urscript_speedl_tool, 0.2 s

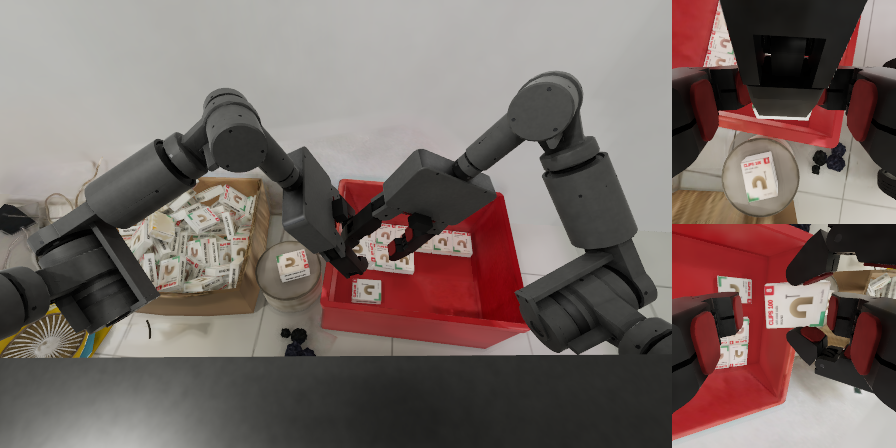R 78 656 385, -47 88 1, -88 -47 -3, 106. L 48 674 383, 44 90 2, 2 1 -100, 40. Base. Camera 968, -1 82 57, 100 1 0

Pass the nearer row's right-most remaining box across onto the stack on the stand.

speedl(in_tool([-0.003, 0.008, 0.001, -0.02, -0.01, 0.01]), a=5) # right
rq_move(1) # right
speedl(in_tool([0.000, 0.000, 0.000, 0.00, 0.00, 0.00]), a=5) # left
rq_move(183) # left
set_base([0.000, 0.000, 0.00])
